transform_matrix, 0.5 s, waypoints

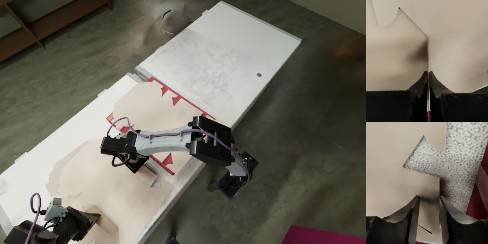R 326 42 27, 21 16 -96, 7 -99 -15, 29. L 295 273 38, 28 -38 -88, 11 -90 42, 2. Camera 90 18 777, 29 -31 -91, -72 -69 0
right matrix: 0.974 0.066 0.215 0.326 0.031 -0.986 0.164 0.042 0.223 -0.153 -0.963 0.027; gripper: 0.029
left matrix: 0.954 0.114 0.277 0.295 0.217 -0.900 -0.378 0.273 0.207 0.420 -0.884 0.038; gripper: 0.002

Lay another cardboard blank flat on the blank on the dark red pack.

right matrix: 0.965 0.102 0.242 0.323 -0.010 -0.907 0.422 0.067 0.263 -0.409 -0.874 0.067; gripper: 0.030
left matrix: 0.951 0.118 0.284 0.297 0.223 -0.901 -0.372 0.275 0.212 0.417 -0.884 0.042; gripper: 0.000
